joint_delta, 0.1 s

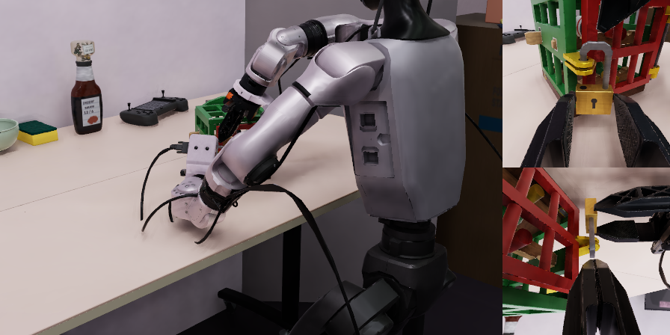R joints -104 -14 83 17 -36 -31 59, 303 106 107, 43 25 -87, -49 87 1, 0. L joints -34 48 -68 43 -80 -52 -56, 303 121 46, 51 -86 0, -86 -51 0, 30. Camera -585 954 466, 66 -68 -32, -72 -69 0

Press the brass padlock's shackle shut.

R508506509501486506493500 L500522494465509504526470
